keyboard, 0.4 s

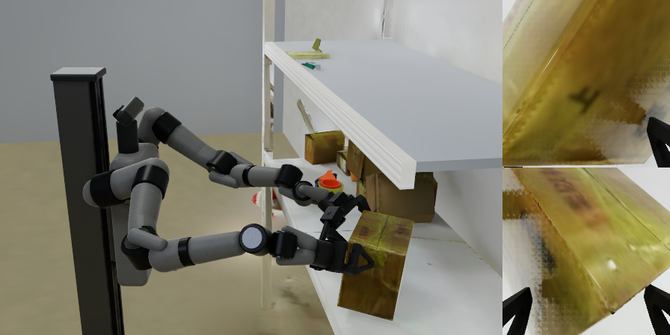R 238 668 1199, 81 43 41, 56 -34 -75, 90. L 288 688 1380, 67 49 -56, -73 56 -39, 90. Base. Camera 814, 0 34 94, 100 0 0

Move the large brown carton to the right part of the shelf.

R> d1 f11 w2 x1 L> a2 f8 s6 x1
